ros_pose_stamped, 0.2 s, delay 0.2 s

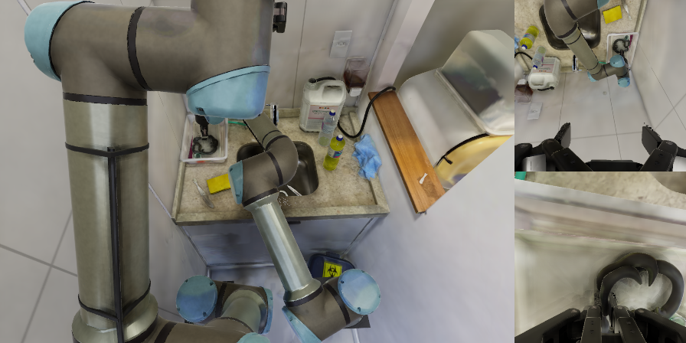R 751 293 52, -3 15 -99, -99 -17 0, 11. L 367 68 789, 71 6 -71, 2 100 10, 88. Camera -123 48 1062, 55 -1 -84, -4 -100 -2
right_pose: {position: {x: 0.7514, y: 0.2928, z: 0.0523}, orientation: {x: -0.761, y: 0.644, z: 0.062, w: 0.049}}
right_gripper: {position: 0.0114}
left_pose: {position: {x: 0.3670, y: 0.0678, z: 0.7887}, orientation: {x: 0.027, y: 0.923, z: 0.042, w: 0.381}}
left_gripper: {position: 0.0876}

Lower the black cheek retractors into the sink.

right_pose: {position: {x: 0.7527, y: 0.2928, z: 0.0796}, orientation: {x: -0.761, y: 0.644, z: 0.061, w: 0.050}}
right_gripper: {position: 0.0003}
left_pose: {position: {x: 0.3672, y: 0.0678, z: 0.7886}, orientation: {x: 0.026, y: 0.923, z: 0.042, w: 0.381}}
